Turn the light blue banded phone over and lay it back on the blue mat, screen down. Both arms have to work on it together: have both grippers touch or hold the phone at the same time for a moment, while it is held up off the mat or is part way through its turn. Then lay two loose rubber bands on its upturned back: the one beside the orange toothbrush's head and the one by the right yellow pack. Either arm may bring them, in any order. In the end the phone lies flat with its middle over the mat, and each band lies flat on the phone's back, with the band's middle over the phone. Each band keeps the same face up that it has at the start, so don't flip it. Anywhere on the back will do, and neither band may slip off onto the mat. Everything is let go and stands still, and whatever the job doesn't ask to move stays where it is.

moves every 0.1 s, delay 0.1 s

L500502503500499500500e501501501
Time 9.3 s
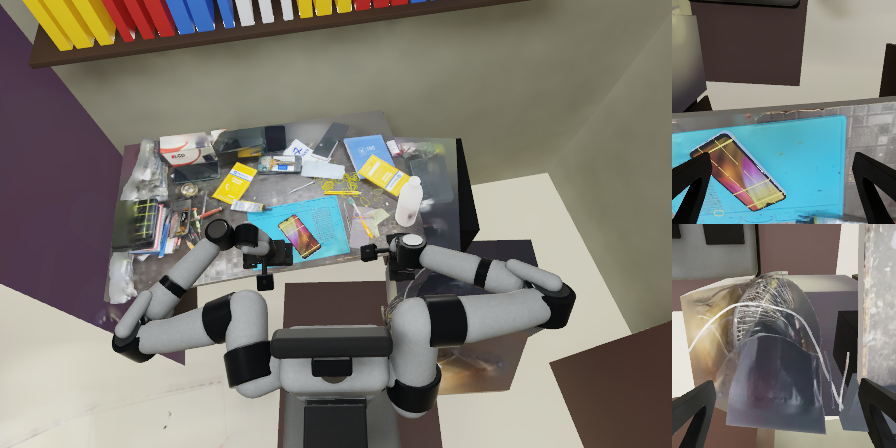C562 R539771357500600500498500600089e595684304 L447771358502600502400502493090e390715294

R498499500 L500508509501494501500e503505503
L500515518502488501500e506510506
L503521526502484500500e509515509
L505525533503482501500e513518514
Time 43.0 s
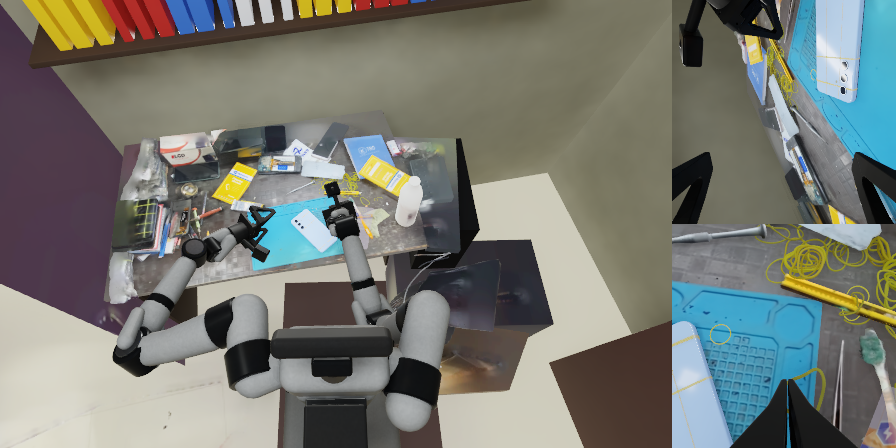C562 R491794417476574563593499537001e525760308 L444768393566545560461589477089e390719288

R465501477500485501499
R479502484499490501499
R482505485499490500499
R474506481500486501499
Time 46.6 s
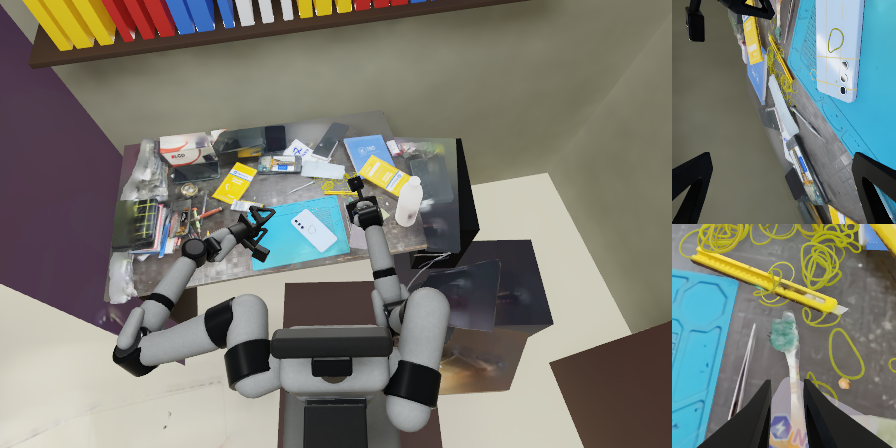C562 R512799424478579557593501535020e535756315 L444768393566545560461589477089e390719288

R511500511501503499500
R509502511501503499500
R510502511500503499500
R506499508
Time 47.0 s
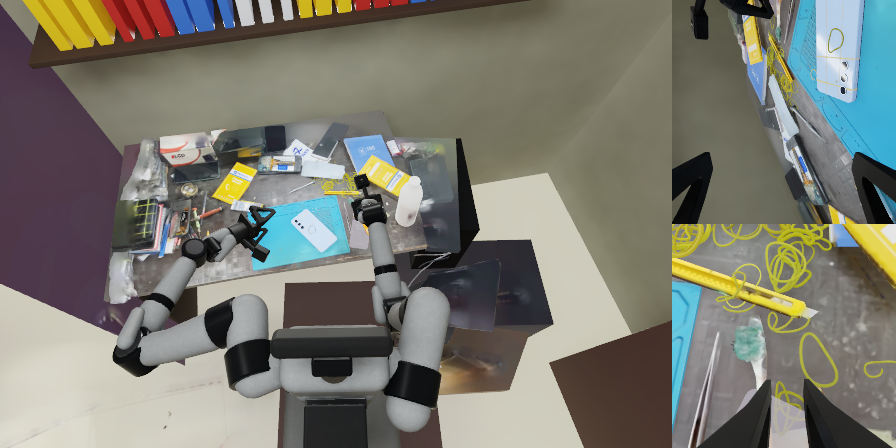C562 R515801426480580557595501532020e534755318 L444768393566545560461589477089e390719288

R503497508
R500499508
R500500508
R501499508
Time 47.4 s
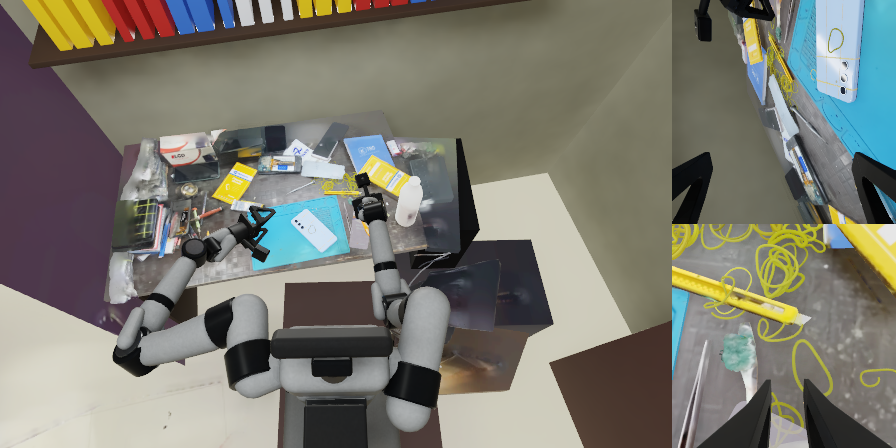C562 R515802428480580557595501532020e534754319 L444768393566545560461589477089e390719288

R502497508
R502498507
R501499507
R502498506
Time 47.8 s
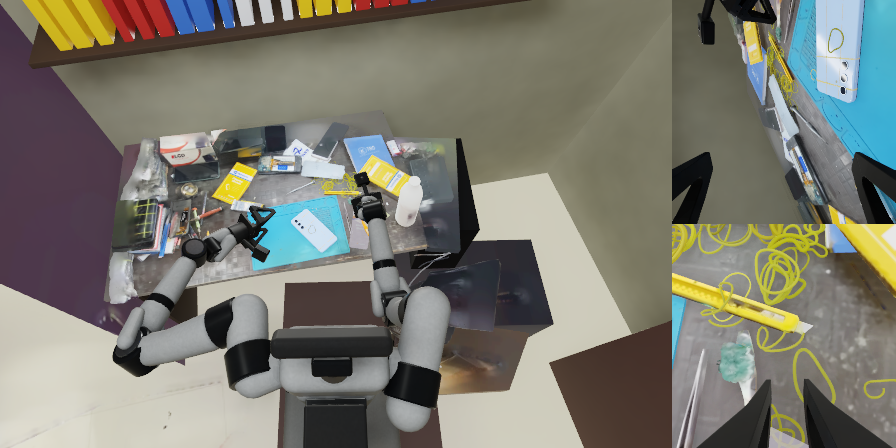C562 R515803430480580557595501532020e533753321 L444768393566545560461589477089e390719288

R502497504
R502497503
R502497503
R502497503
R503497503
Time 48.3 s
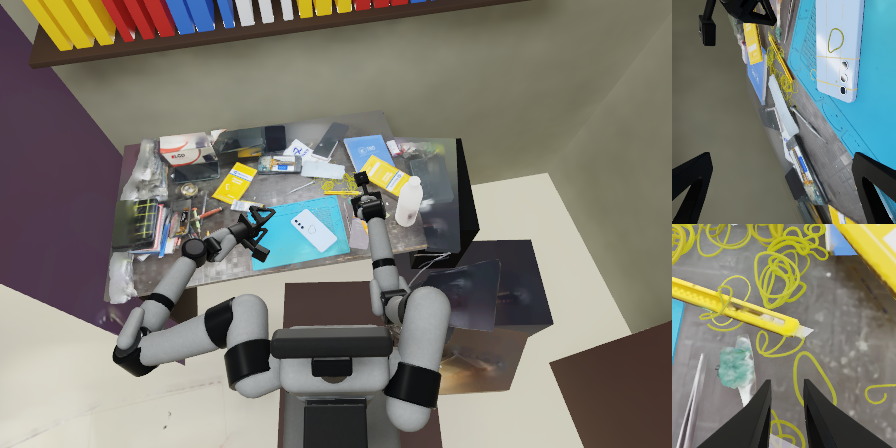C562 R515803430480580557595501532020e533752321 L444768393566545560461589477089e390719288

R502497502
R501498501
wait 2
R500500501
R500500502
R500500503
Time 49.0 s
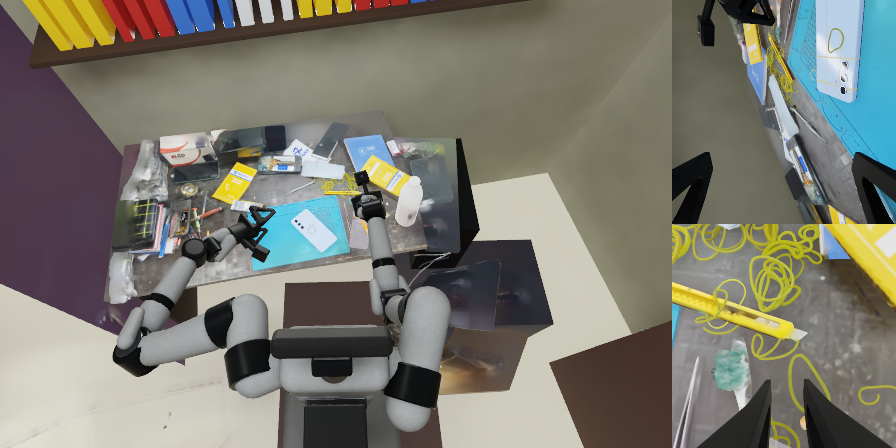C562 R515803431481579558595500531020e532752322 L444768393566545560461589477089e390719288

R500500503
R500500502
R500500502
R500502501
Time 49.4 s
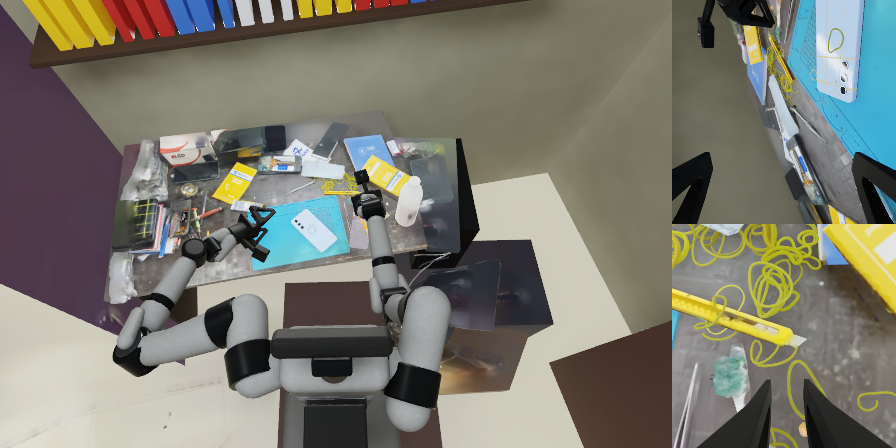C562 R515802432481579558595500531020e532751322 L444768393566545560461589477089e390719288

R500503501
R500504501
R500504501
R500502500501500500479
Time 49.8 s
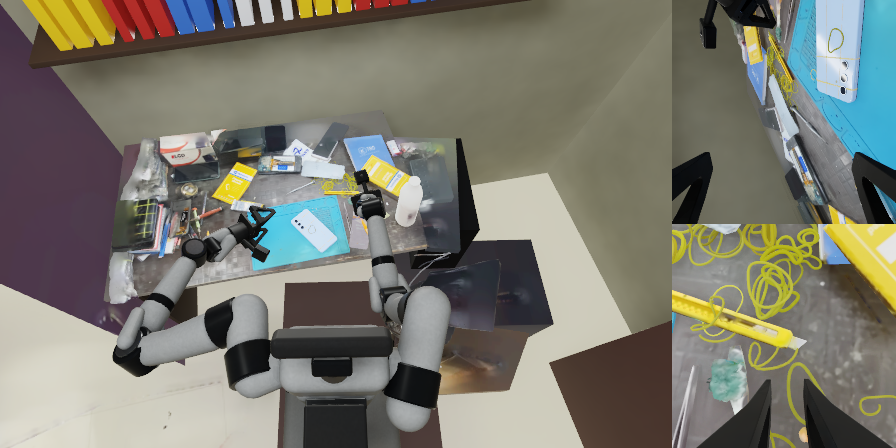C562 R515804432481579558595500531020e532751323 L444768393566545560461589477089e390719288

R500501500501500500479
R500501499500500500492
R500502499
R500502499
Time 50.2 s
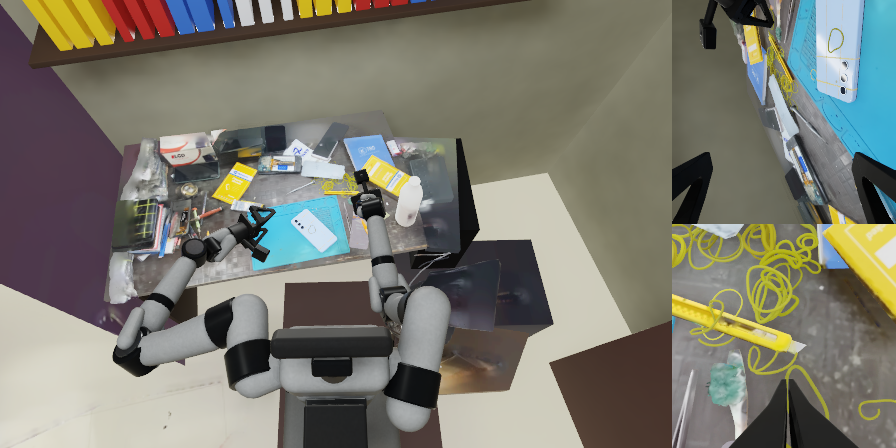C562 R515803433481579559595500531001e532751323 L444768393566545560461589477089e390719288

R500502499
R500497499
R500494499
R498486496
R497482492
R491480489
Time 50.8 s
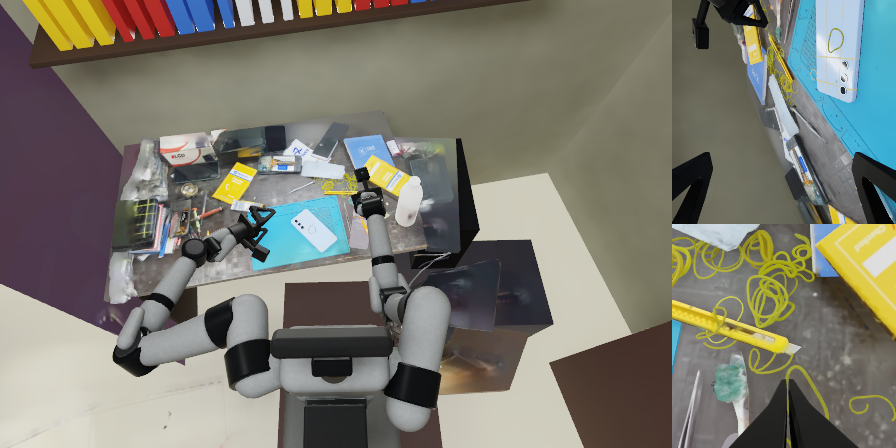C562 R515797433482578560595499530001e532752322 L444768393566545560461589477089e390719288

R489483486
R492492489
R498500495
R501504497
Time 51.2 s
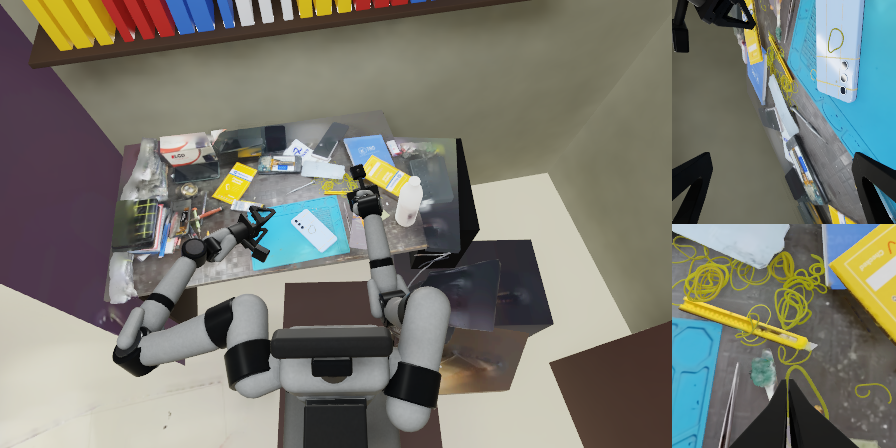C562 R512791430481578560595499531001e532753320 L444768393566545560461589477089e390719288

R501504497
R501504497
R500504497
R500503498
hold
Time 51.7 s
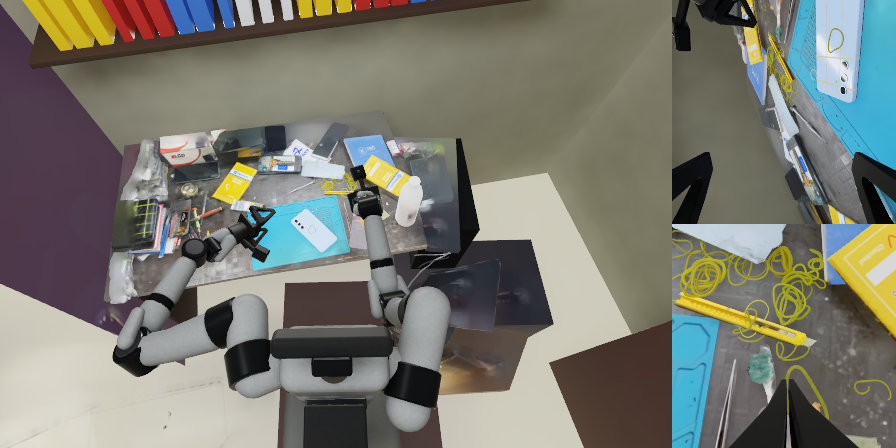C562 R512792429481578559595499531001e532753320 L444768393566545560461589477089e390719288

hold
R495501495500498500499
R490501490500496500499
R480501481500493501499
R474500476500491501499
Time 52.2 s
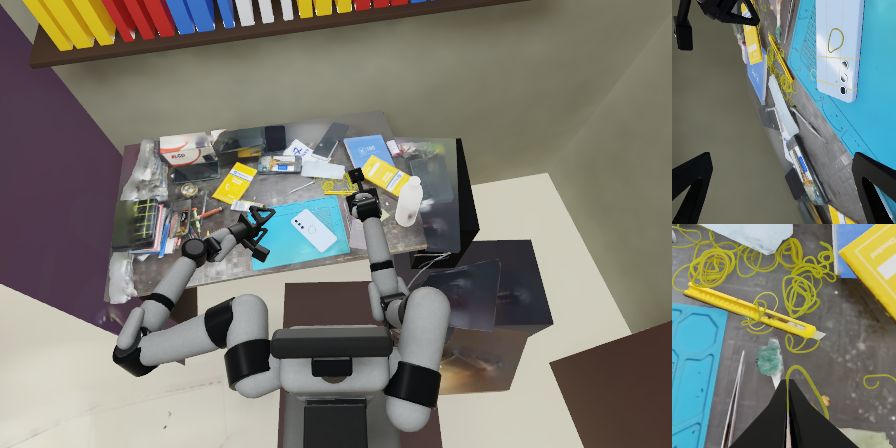C562 R509793425480578559594498535001e533755318 L444768393566545560461589477089e390719288

R474501476499491501499
R476502475499492501499
R475500475500492501499
R470501472499491501499
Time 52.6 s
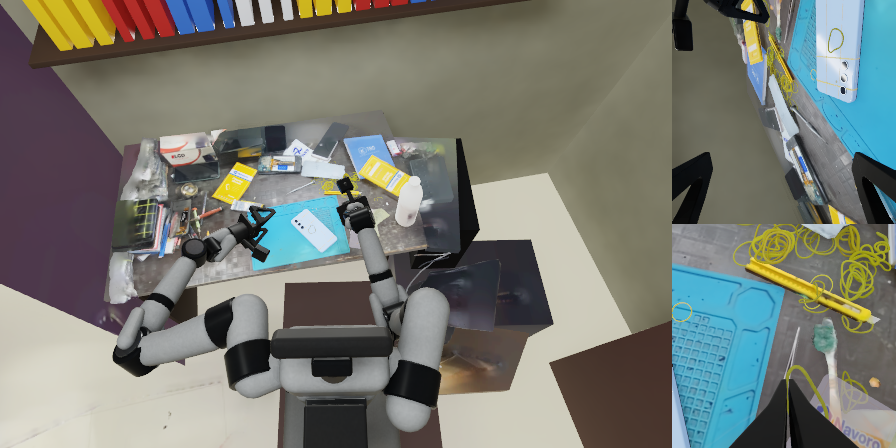C562 R499792416473578556589498545001e535758312 L444768393566545560461589477089e390719288

R482502482499494501499
R483501484500494501499
R478500479500493501499
R470501473499491501499
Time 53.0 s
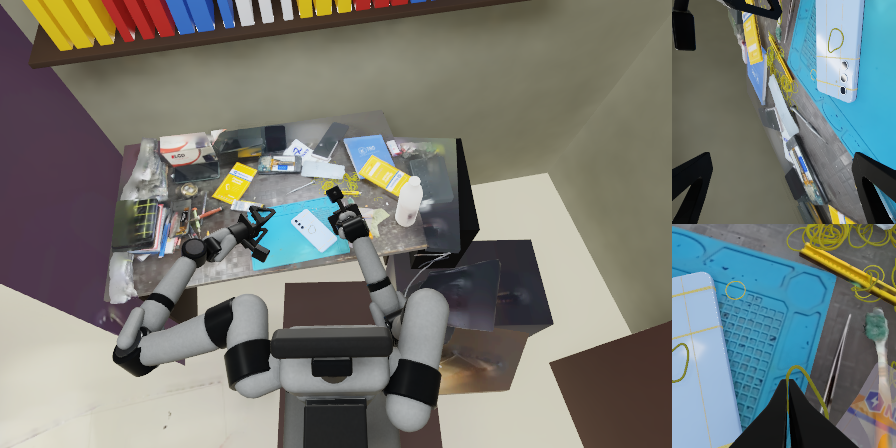C562 R491793408468579553585498553001e537760308 L444768393566545560461589477089e390719288

R472506473499490501499
R475509475500489501499
R481508481500492501499
R485508486500493501499
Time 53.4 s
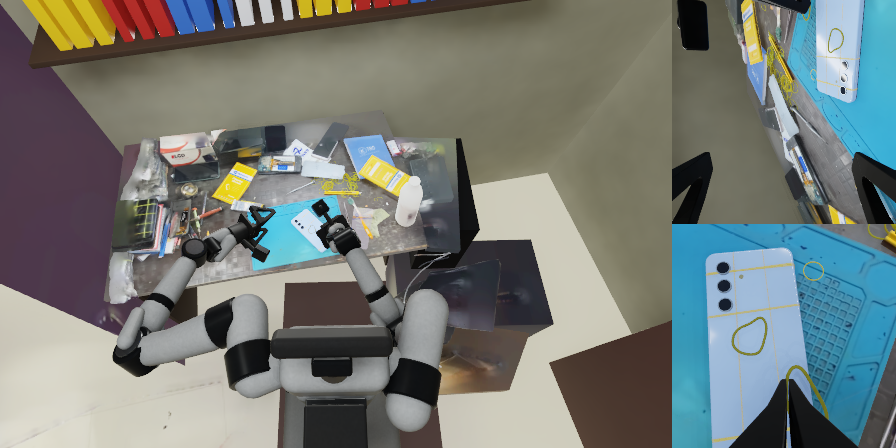C562 R482797397462580547578499563001e539761305 L444768393566545560461589477089e390719288

R485508489500493501499
R488509491500494501499
R493509495
R496507497
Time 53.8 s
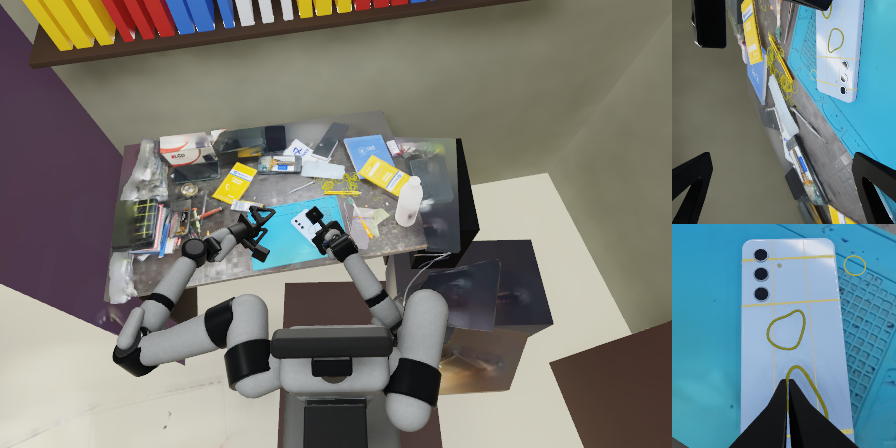C562 R479800395460579546574499567001e540762303 L444768393566545560461589477089e390719288

R497505498
R497501500500499501514
R498501500500499501512
R498500500500499501509
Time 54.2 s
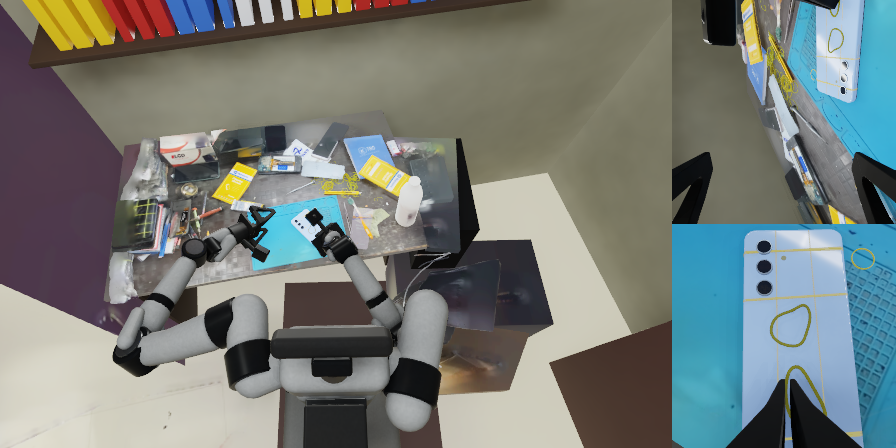C562 R479800394459579546574499567012e540762303 L444768393566545560461589477089e390719288

R497500499
R497500499
R498500499
R498497499
R499493500
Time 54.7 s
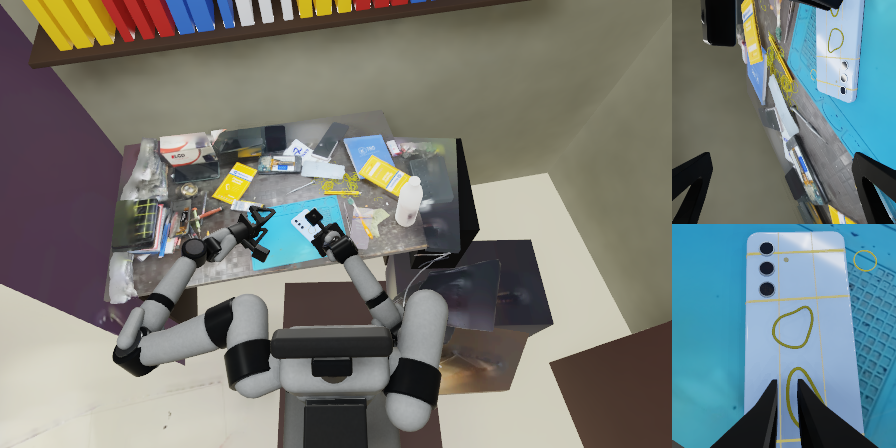C562 R478800394459579545573500568012e540762303 L444768393566545560461589477089e390719288

R502484500500500500507
R503475500500500500507
R509469502501500500518
R515469502501500500514
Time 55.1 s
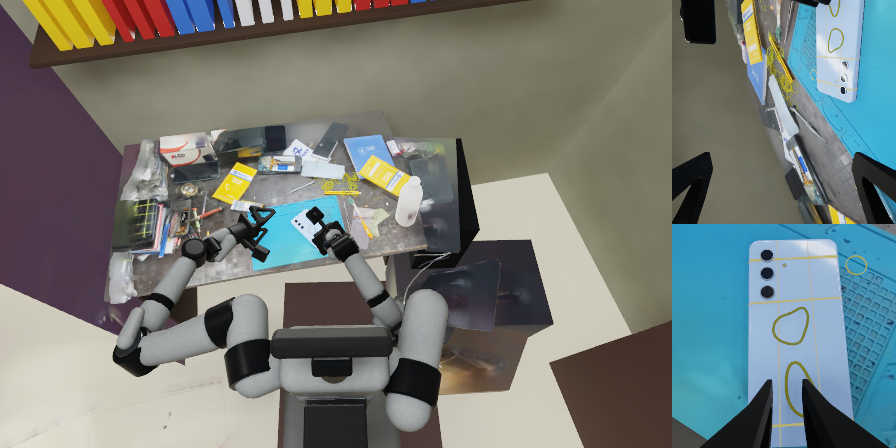C562 R480792393458579545574500568028e542761304 L444768393566545560461589477089e390719288

R514478501500500500515
R510486502500500500508
R504492501500499500505
R501495502
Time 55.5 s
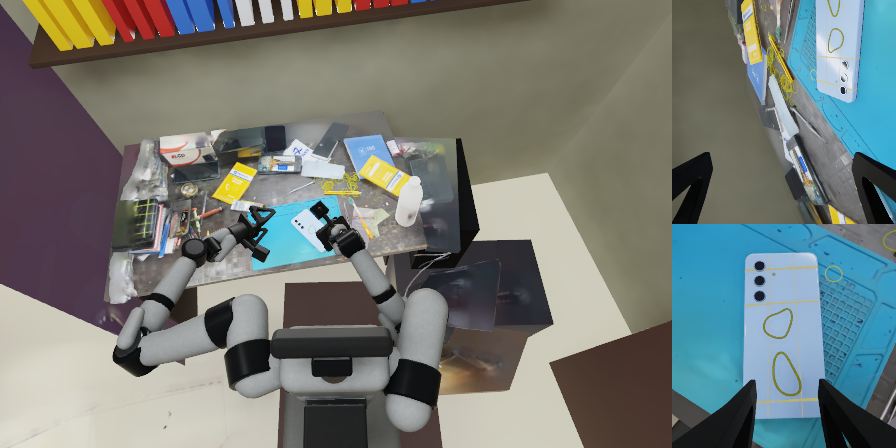C562 R483788393458579545573500568039e545760305 L444768393566545560461589477089e390719288

R501496502
R500497501
R500497501
R501497501
R500497501
R500498501
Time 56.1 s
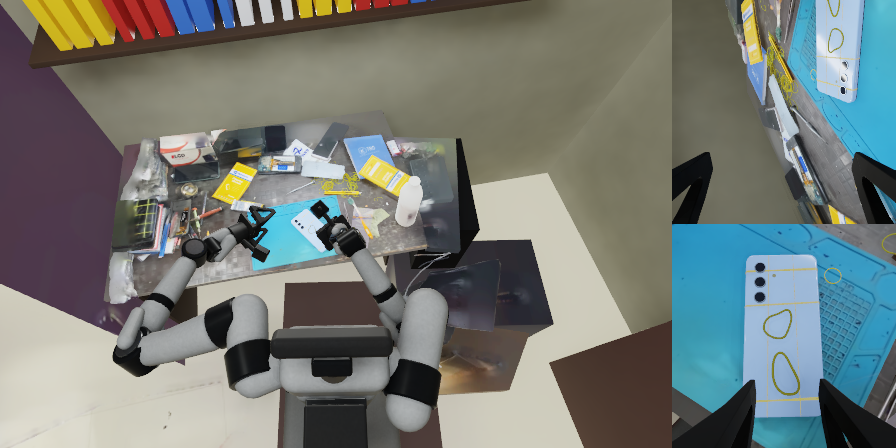C562 R483787394458579545573500568039e545760306 L444768393566545560461589477089e390719288

hold
hold
hold
hold
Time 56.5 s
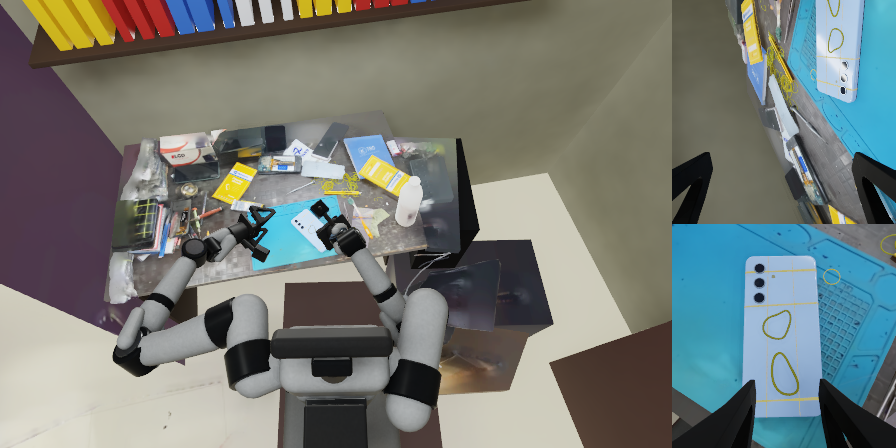C562 R483787394458579545573500568039e545760306 L444768393566545560461589477089e390719288

hold
hold
hold
hold
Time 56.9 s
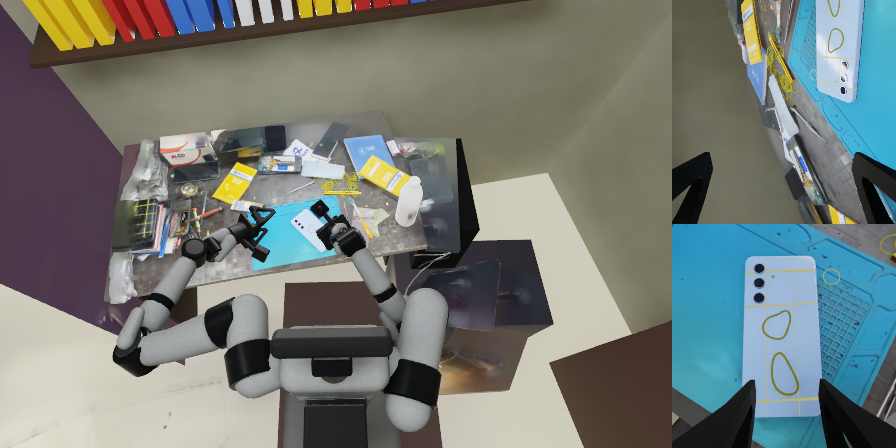C562 R483787394458579545573500568039e545760306 L444768393566545560461589477089e390719288

hold
hold
hold
hold
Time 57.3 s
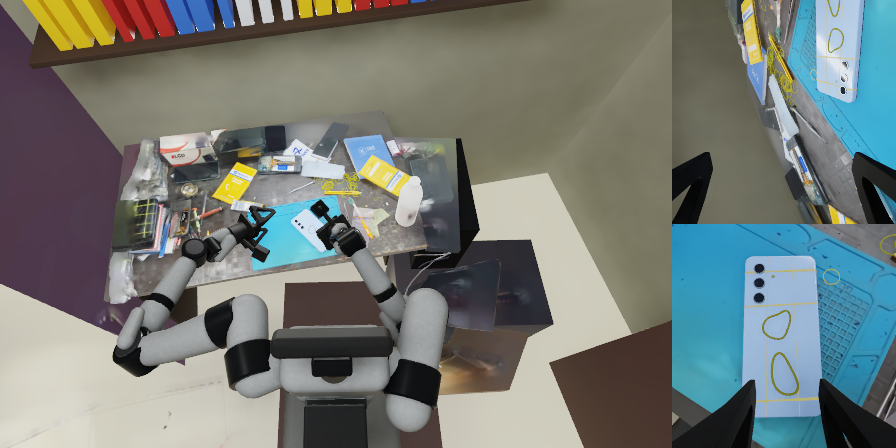C562 R483787394458579545573500568039e545760306 L444768393566545560461589477089e390719288

done
